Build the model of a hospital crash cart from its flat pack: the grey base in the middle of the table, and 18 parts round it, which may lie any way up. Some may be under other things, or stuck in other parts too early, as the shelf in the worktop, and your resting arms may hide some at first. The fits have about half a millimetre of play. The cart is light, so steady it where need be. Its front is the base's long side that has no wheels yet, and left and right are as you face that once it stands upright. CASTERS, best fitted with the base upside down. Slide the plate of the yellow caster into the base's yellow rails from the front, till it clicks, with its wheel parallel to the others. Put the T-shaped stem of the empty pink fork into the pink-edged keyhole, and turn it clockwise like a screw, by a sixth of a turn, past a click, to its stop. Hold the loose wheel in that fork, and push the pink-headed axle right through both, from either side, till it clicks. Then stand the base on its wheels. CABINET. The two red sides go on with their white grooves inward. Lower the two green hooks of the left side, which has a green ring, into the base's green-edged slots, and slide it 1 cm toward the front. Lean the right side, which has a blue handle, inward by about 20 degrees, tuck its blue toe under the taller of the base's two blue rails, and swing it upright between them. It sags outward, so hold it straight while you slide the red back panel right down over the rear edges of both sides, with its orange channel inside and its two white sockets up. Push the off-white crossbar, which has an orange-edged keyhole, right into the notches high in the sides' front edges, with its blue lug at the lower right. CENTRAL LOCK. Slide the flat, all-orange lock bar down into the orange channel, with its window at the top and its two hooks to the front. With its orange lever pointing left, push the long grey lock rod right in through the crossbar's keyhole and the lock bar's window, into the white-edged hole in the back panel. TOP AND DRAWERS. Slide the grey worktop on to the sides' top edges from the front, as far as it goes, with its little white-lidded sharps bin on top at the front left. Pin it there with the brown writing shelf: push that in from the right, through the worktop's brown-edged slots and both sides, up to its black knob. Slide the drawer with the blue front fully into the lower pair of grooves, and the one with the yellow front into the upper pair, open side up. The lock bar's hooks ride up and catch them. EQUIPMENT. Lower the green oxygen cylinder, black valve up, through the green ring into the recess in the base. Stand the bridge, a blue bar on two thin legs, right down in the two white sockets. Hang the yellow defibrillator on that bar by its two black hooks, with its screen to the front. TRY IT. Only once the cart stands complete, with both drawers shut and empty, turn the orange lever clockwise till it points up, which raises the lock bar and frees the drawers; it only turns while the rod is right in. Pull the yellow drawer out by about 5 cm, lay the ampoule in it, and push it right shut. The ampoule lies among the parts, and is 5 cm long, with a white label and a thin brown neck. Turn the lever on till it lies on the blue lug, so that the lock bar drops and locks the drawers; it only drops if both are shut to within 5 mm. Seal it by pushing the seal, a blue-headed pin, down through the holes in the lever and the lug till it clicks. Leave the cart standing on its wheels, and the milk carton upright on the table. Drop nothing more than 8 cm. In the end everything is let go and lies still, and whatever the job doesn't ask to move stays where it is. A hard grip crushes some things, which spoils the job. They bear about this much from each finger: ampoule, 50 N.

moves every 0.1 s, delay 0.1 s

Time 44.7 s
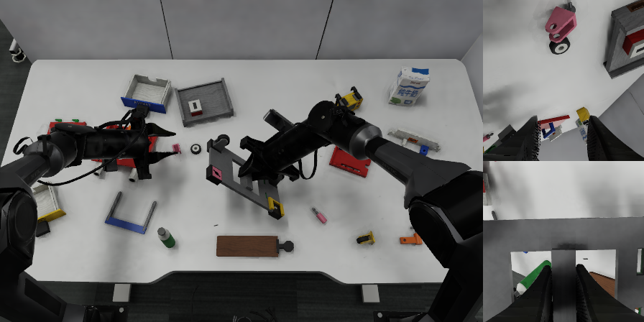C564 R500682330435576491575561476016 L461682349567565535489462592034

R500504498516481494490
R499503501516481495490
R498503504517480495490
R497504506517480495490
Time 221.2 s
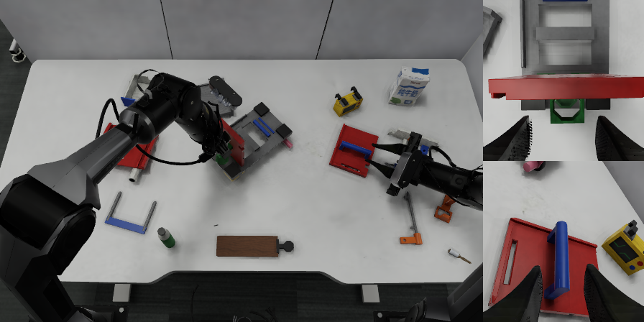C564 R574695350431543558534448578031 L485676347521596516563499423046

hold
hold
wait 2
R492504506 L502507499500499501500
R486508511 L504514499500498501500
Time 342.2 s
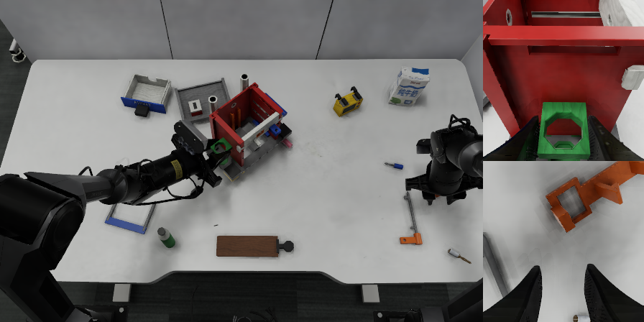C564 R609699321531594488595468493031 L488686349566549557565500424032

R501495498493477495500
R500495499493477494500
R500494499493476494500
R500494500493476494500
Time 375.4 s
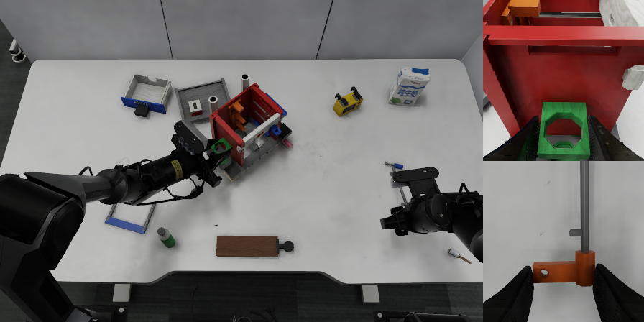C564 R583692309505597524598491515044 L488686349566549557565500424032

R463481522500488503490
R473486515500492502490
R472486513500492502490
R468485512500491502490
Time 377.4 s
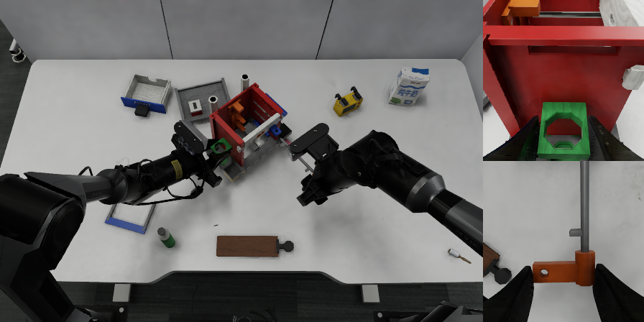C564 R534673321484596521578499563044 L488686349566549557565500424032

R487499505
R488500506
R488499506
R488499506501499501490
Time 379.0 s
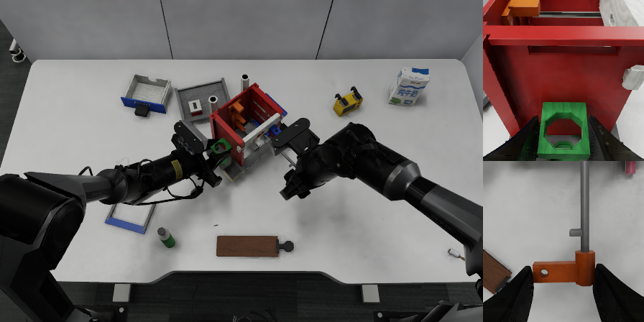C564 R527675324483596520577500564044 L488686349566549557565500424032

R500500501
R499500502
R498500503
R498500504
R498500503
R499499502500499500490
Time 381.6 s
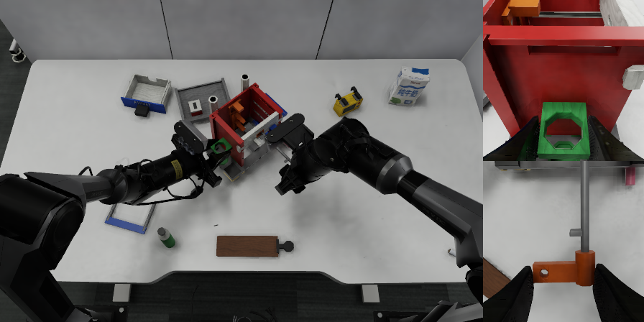C564 R525675327483596521576500565044 L488686349566549557565500424032

R496497505
R495497505
R494497506
R495497505
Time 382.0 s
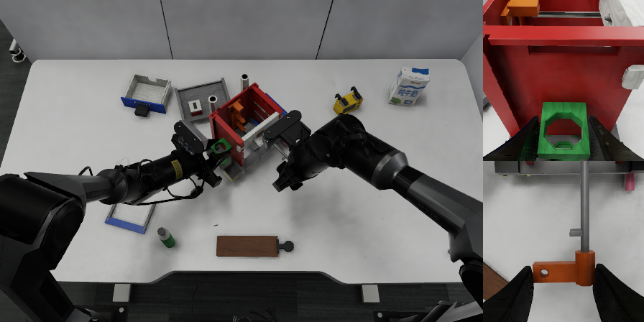C564 R524675329483596520576500565044 L488686349566549557565500424032

R494497506
R494497506
R495497506
R495498505
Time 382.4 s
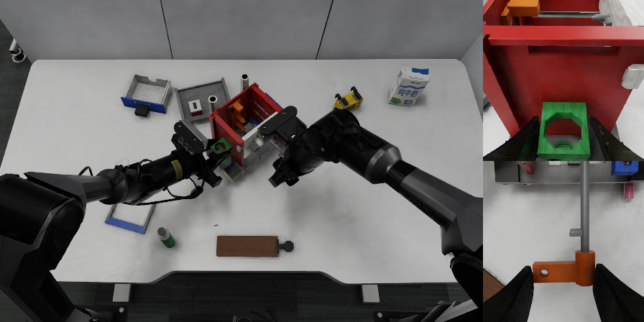C564 R522675331483596520576500565044 L488686349566549557565500424032

R494498505
R495498505
R495497505
R494497505
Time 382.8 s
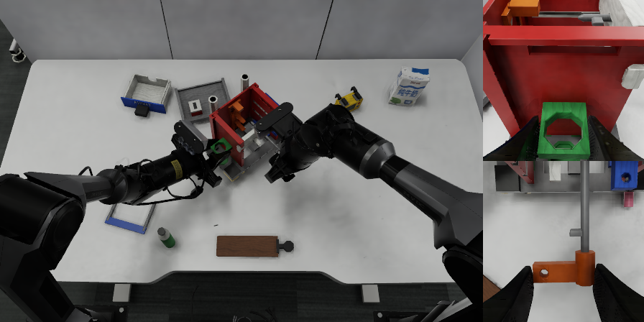C564 R520675333483596520576500566044 L488686349566549557565500424032

R495497505
R494498505
R494498505
R494498505
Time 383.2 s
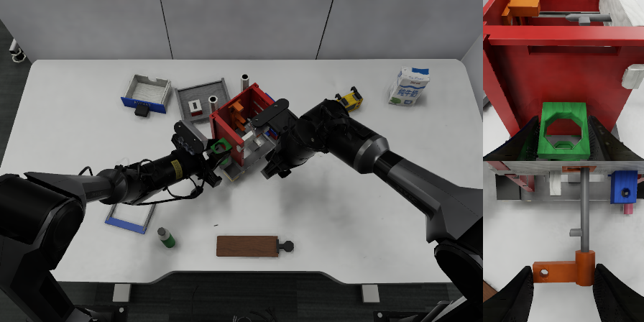C564 R519675335483596520575500566044 L488686349566549557565500424032

R495498505
R495497505
R495497504
R495498505
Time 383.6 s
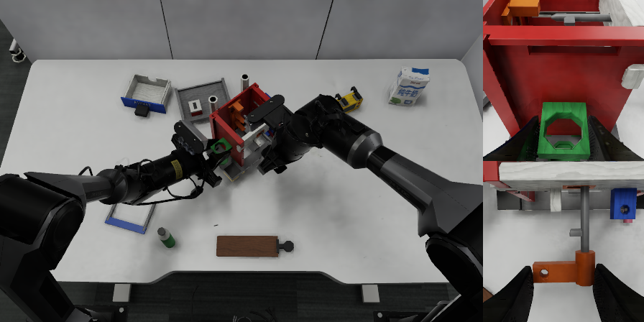C564 R517675337483596520575500566044 L488686349566549557565500424032

R495498505
R495498504
R495498504
R495497505
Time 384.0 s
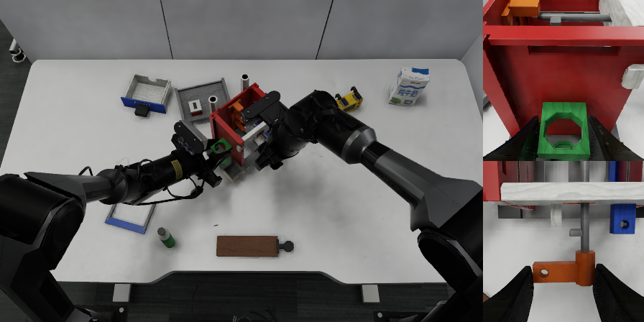C564 R515675339482596521575500566044 L488686349566549557565500424032

R495497504
R495498504
R495498505
R495498504
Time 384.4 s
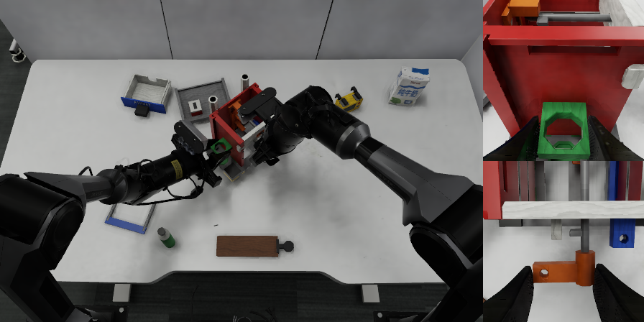C564 R513674341482596520575500566044 L488686349566549557565500424032

R495498504
R495498504
R496498504
R496498504
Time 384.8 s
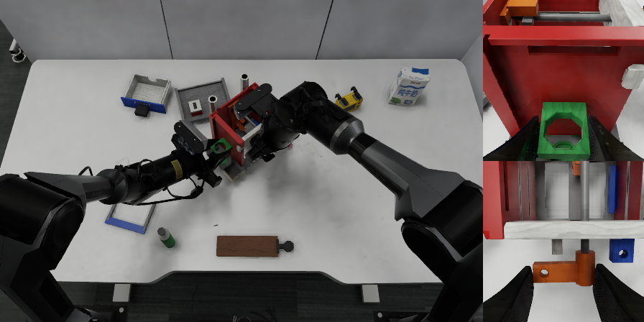C564 R512674343482596521575500566044 L488686349566549557565500424032

R495497504
R495497504
R496497504
R496497504
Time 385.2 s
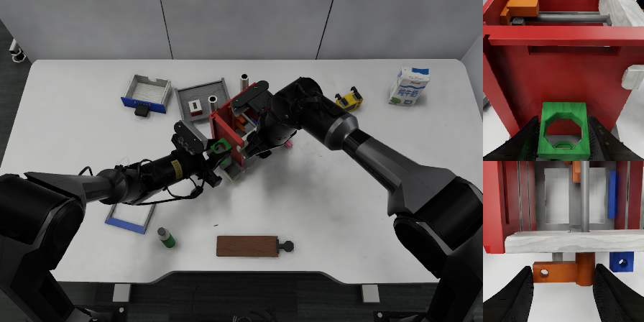C564 R510675345483597520576500565044 L488686349566549557565500424032

R496497504
R497497503
R496496504
R495496505502500502490
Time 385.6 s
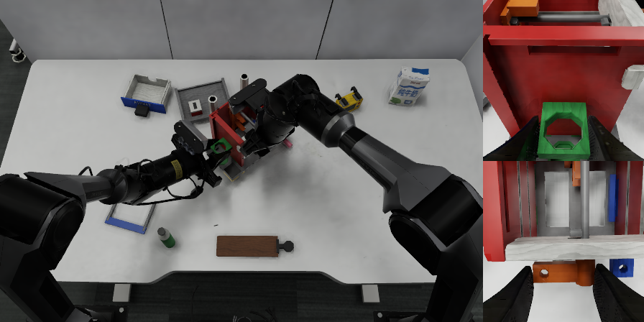C564 R509674345483597519576500565044 L488686349566549557565500424032

R497497503501500501490
R498499502
R498499502
R498498502
R498498502
R498498502
R498498502
R498499502
R498499502
R499499502
R499499502
R499499502
R499499502
R499499502501501501514 L500500500500500500519
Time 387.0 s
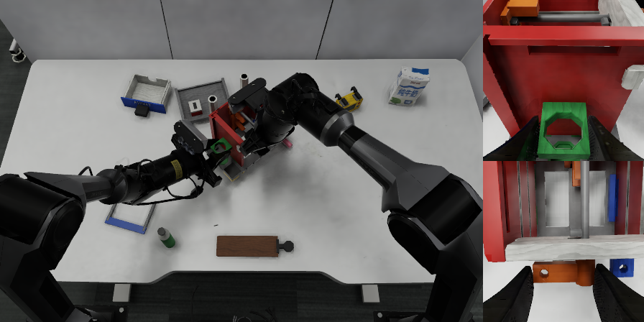C564 R509674346484597519576500565044 L488686349566549557565499424032

R499499502501501501512 L500500500500500500519
R499499502501501501510 L500500500500500500517
R503501496
R504502494497500498500
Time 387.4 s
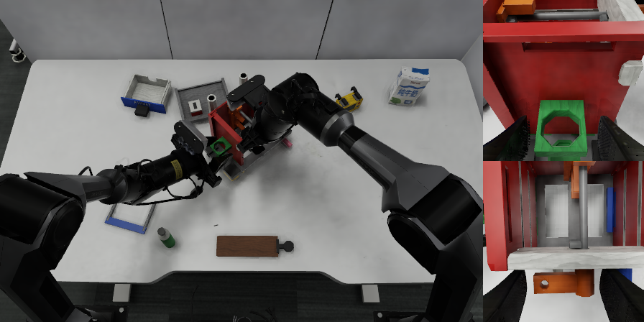C564 R508674348481596522576500565055 L488686349566549557565500424050

R504502495497500498500
R504502495498500498500
R505491496 L494495495
R508480495499501499500 L488490491
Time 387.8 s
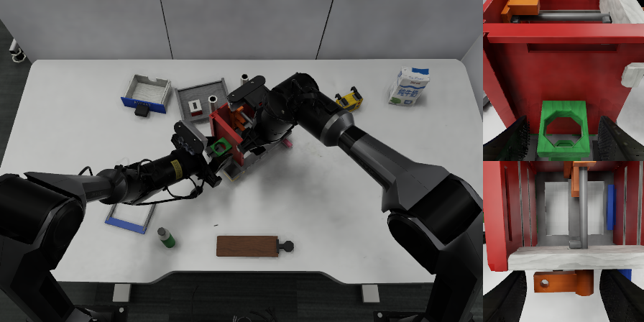C564 R508674347482596521576500565055 L488686349566550557565500424050

R511476503503504500500 L481486492501498500500
R513475512506508501500 L478483496503497501500
R516480522510511502496 L476485504504495504500
R519485529512513503500 L474488510504493506500
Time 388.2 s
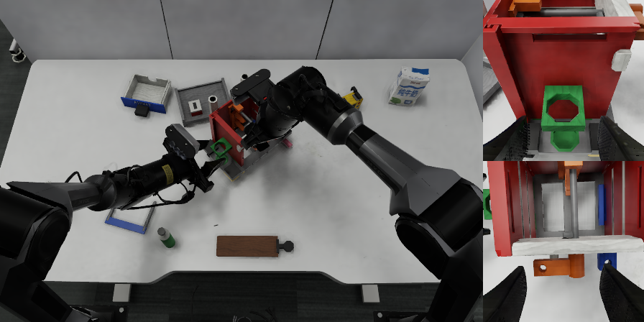C564 R510667347482595524578499562054 L483684346565550557565501424050

R520485533514514504489 L472490516505492508500
R520487534514514504491 L471492519505491509500
R522485536515514505486 L467491524506489511500
R524483538517514506489 L463490529506488513500
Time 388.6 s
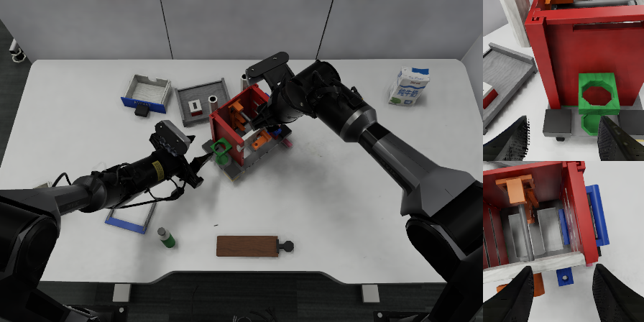C564 R516663357483590540587494550041 L475684349556555562569510429050

R524480537518514507491 L459488531506487515500
R523477535518513508495 L456488531504487515500
R518481526514510507500 L464488524503489512500
R518480524514508507500 L462489520501489512500
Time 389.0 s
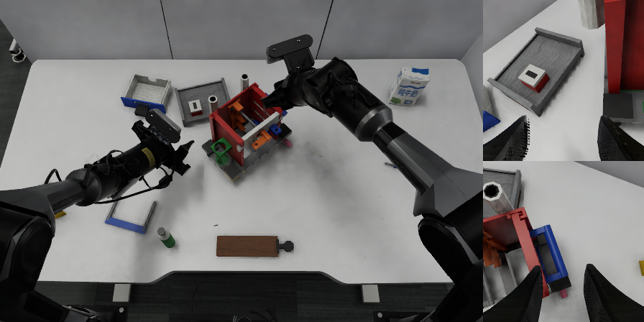C564 R522658367484581556593493537030 L465683356541559569573524436050

R519478525515508508500 L459489518499489514500
R516481521513507507500 L465489515499491511500
R517476523515507508500 L463491514495491512500
R518473524517507510500 L461493513492491512500
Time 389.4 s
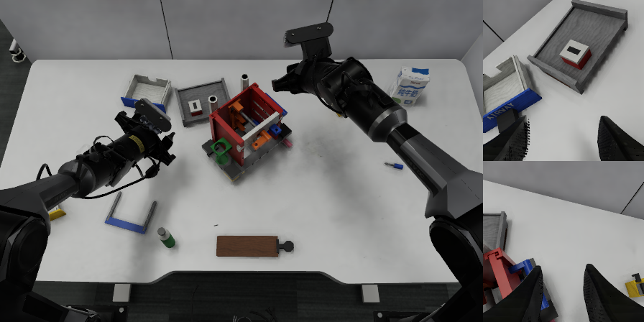C564 R528652375484570570596496526030 L452683362522567571575535443050

R519470526519506512500 L463496512490493512500
R514478518514503509500 L475498509490497507500
R512478517514502510500 L480503508485500505500
R510479517515499512500 L491507509482505500500
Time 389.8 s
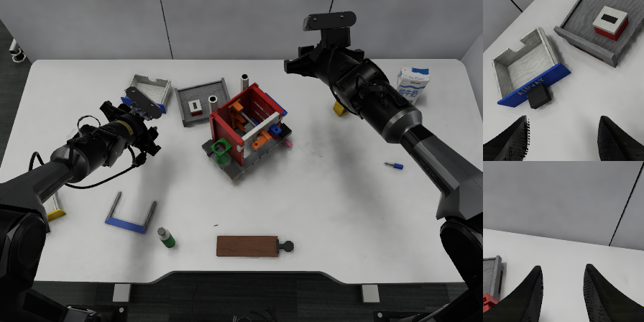C564 R533644382482554582598503520030 L443683365509576564573539443050

R510478520517498516500 L497509511480508497500
R506483518515495518500 L507509513482512493500
R501489516513492519500 L514509515484514490500
R496502511508488519500 L519506517488516488500
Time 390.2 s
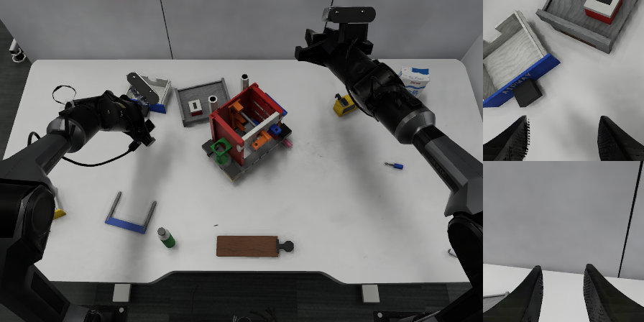C564 R535639388475539589597514522030 L442686368514587548568527432050

R491515508502484520500 L521504518491517486500
R488530502496482517500 L522501518494518485500
R487538498493482516500 L523498518497518484500
R488542494489482515500 L523494516499518483500
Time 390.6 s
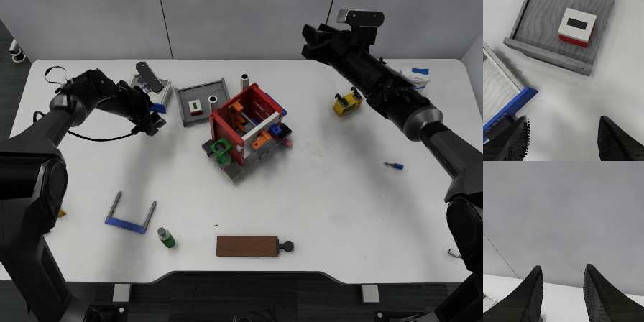C564 R534640391456524586588532536030 L448690373533589532556509418050

R490544492487483514500 L522491516501518482500
R492544488485484513500 L521489514503518482500
R493544484484484513500 L520487514505517482500
R496542482484485512500 L526496514506514484500
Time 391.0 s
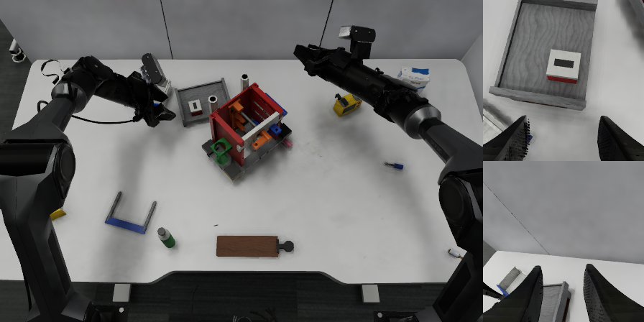C564 R530652389437524574573551545030 L455690378553582523540500408050

R497540480483486512500 L532505515505512487500
R499529484487490508500 L525506511504507491500
R500528482486490508500 L517500506502504494500
R500529480485489508500 L508493503502502496500
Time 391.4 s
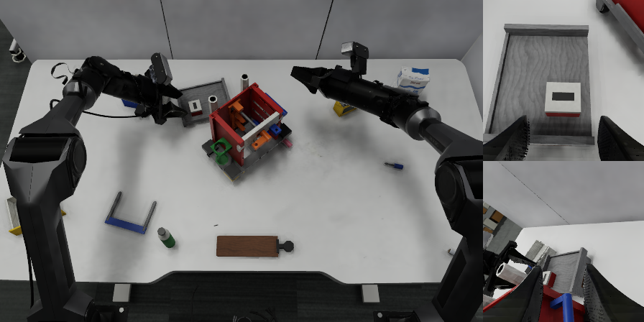C564 R529664383423526558557568545030 L463694382566573518527499404050

R501532477483489509500 L503490503502501497500
R501531477483489509500 L503491502
R501524481486491507500 L502492502
R496519487489494505500 L502493502
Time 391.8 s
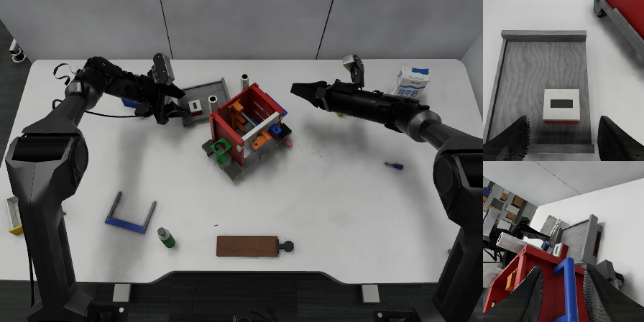C564 R529672377415526545545580539030 L464693383567572518526500403050

R492514494493496503500 L501495501
R490511498495498502500 L500497501
R490508499497498502500
R489507499498498502500
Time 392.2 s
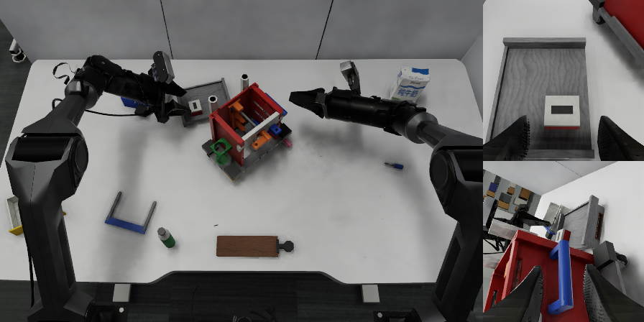C564 R527676374412527540541585533030 L465692383569571518525500403050

R489506500498498502500
R490506500498498502500
R490505501497498502500
R493503500
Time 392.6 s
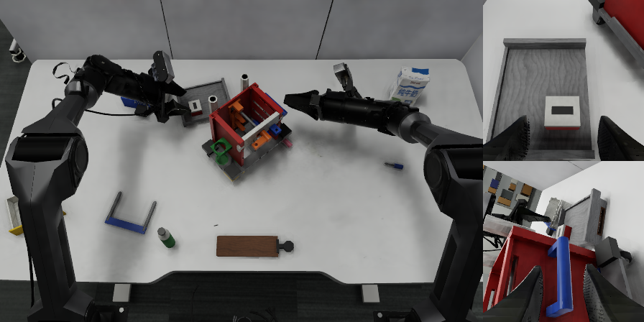C564 R525678374411527538540586532030 L465692383569571518525500403050

R495502500
R497502500
R497502500
R497502499
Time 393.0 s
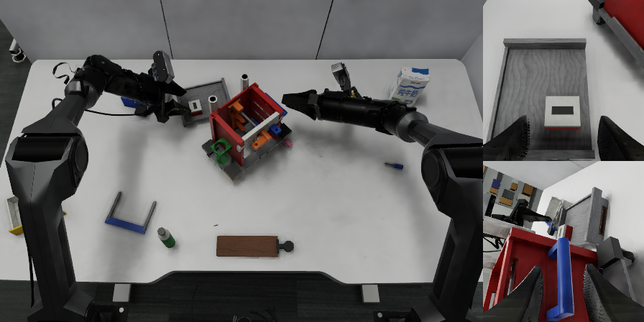C564 R524678375411527537539587531030 L465692383569571518525500403050

R498502499
R498501499
hold
hold
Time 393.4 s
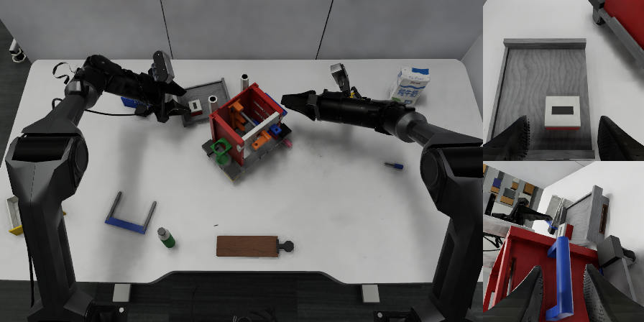C564 R523678374411526536538587531030 L465692383569571518525500403050

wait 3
R493502503501500500500 L505506502
R488503506 L509511503
R485504507502501500500 L511514504499499500500
R491503506 L510513503
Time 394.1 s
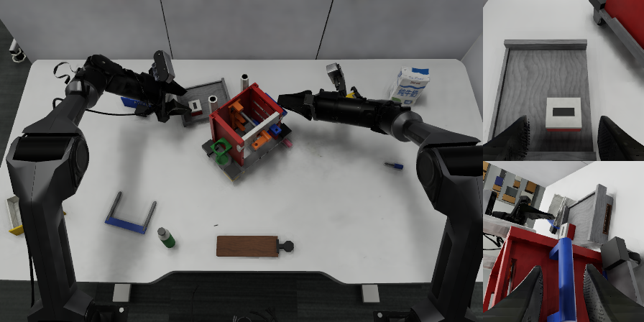C564 R520679375410525535537587532030 L466692383569570518525500403050

R494503507 L509512504
R495503507 L508511504
R494504508 L508511504
R494504507 L509512504
